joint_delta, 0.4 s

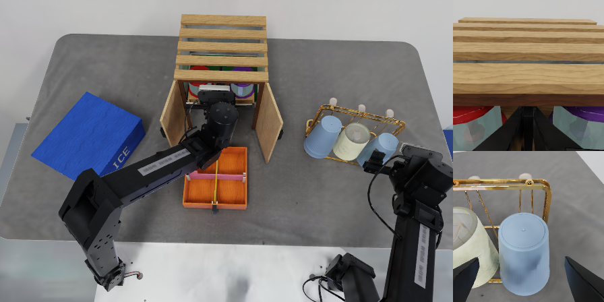R joints -32 56 37 -14 -16 -8, 300 -432 162, 80 -19 -57, -24 -97 -2, 77. L joints -43 107 75 20 -42 -10, 469 22 225, 98 -1 -19, 0 -100 2, 8. Camera 1 1 855, 40 0 -92, 2 -100 1

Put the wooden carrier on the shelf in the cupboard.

R500500500500500500499 L528552551502534515492
